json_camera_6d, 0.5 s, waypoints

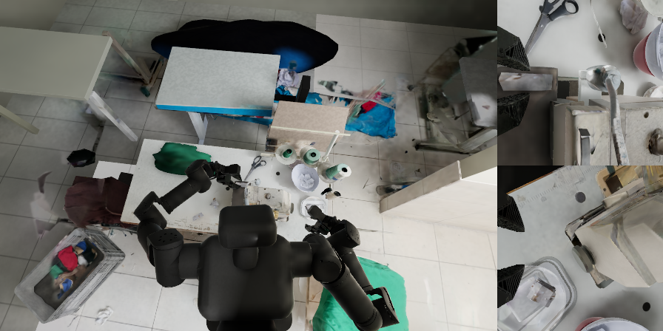R 321 297 1289, -26 12 96, 63 -73 26, 42. L -50 97 1355, 54 34 77, -10 93 -35, 29. Camera 1451, -1 -34 -94
{"right": {"position": [0.321, 0.297, 1.289], "rotation": [-0.734, -0.668, -0.121, 0.625, -0.735, 0.262], "gripper": 0.042}, "left": {"position": [-0.050, 0.097, 1.355], "rotation": [0.835, -0.114, -0.538, -0.098, 0.932, -0.349], "gripper": 0.029}}

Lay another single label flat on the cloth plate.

{"right": {"position": [0.321, 0.297, 1.289], "rotation": [-0.735, -0.668, -0.122, 0.625, -0.735, 0.263], "gripper": 0.043}, "left": {"position": [-0.139, 0.104, 1.353], "rotation": [0.846, -0.114, -0.520, -0.085, 0.935, -0.343], "gripper": 0.040}}
